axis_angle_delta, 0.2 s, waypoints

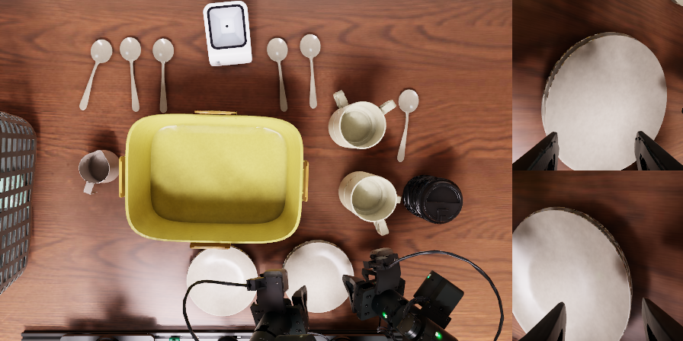R 172 -272 73, 24 42 -87, 11 -91 -41, 46. L 148 -141 97, 34 -40 -85, 13 -87 47, 46. Camera 458 -52 1018, -7 -1 -100, 1 -100 1

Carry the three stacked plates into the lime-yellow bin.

right position: -0.2 -0.6 -0.5; rotation: -0.78 0.59 0.21 1.4; gripper: 4.6
left position: 0.4 1.7 -3.0; rotation: 0.99 -0.16 0.05 5.9; gripper: 4.6
